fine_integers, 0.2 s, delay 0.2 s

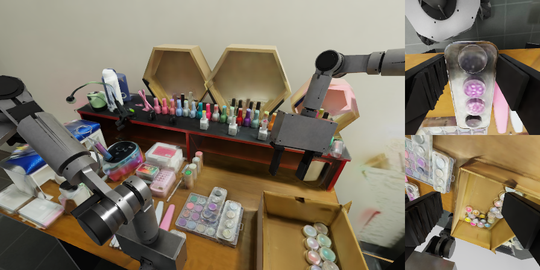R 519 -237 201, -25 20 -95, 0 -98 -21, 72. L 341 109 39, 1 0 -100, 38 93 1, 52. Base. Camera 120 2 580, 84 0 -54, -1 -100 0
51949,-23696,20141,-29100,-325,3752,7200,34068,10861,3909,6013,30710,48,5221,0,0,0

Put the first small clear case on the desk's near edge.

51949,-23694,20141,-29117,-312,3727,7191,34014,10936,1996,5876,30733,34,4704,-2,3,-1
